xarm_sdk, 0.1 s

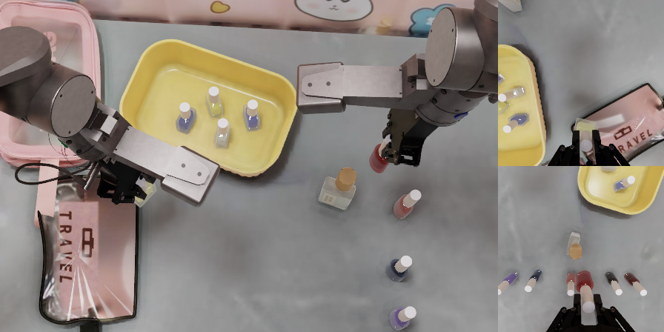R 429 -112 205, 1 10 -99, 100 1 1, 16. L 359 186 155, -8 -21 -97, -94 35 0, 15. Camera 147 30 966, 30 3 -95, 10 -99 0
right.set_servo_cartesian([429.4, -112.5, 204.9, 179.4, -5.9, 90.8])
right.set_gripper_position(191)
left.set_servo_cartesian([359.3, 186.4, 155.4, 179.9, -13.0, -110.2])
left.set_gripper_position(186)

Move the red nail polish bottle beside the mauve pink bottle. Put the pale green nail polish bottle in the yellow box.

right.set_servo_cartesian([441.9, -141.2, 187.6, 179.8, -5.9, 90.2])
right.set_gripper_position(67)
left.set_servo_cartesian([394.3, 186.3, 154.4, 180.4, -12.9, -103.3])
left.set_gripper_position(0)
